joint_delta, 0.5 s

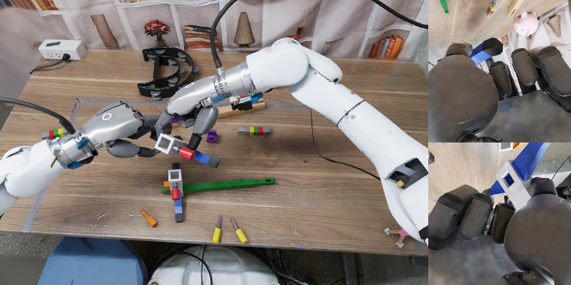R joints 2 -30 -59 -78 8 36 58, 438 86 246, -48 21 -85, -45 -89 4, 30, tips -38 -145 234, -37 -186 234, -9 -140 134, 11 -142 126, 27 -153 114. L joints 58 57 10 -99 26 -42 4, 475 127 215, 15 -67 -73, 80 -35 49, 31, tips -40 149 228, -40 187 228, -13 148 138, 9 151 137, 24 157 119. Camera 111 -3 786, 53 2 -85, 3 -100 0

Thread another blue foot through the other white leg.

R500500500500500500500470t500500500i500500500l500500500 L530551453492442482489502t500501500i500499500
